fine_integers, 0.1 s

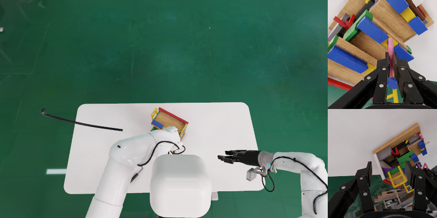R 428 -301 258, 30 50 -81, -53 79 30, 53. L 534 21 186, 35 10 -93, -29 96 0, 7. Camera 75 8 1393, 47 1 -88, 4 -100 1
42833,-30132,25830,-6516,25555,6032,5305,53375,2090,18580,-4077,27445,760,667

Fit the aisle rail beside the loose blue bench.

42832,-30132,25828,-6526,25548,6022,5340,53504,2227,18475,-4073,27442,792,0
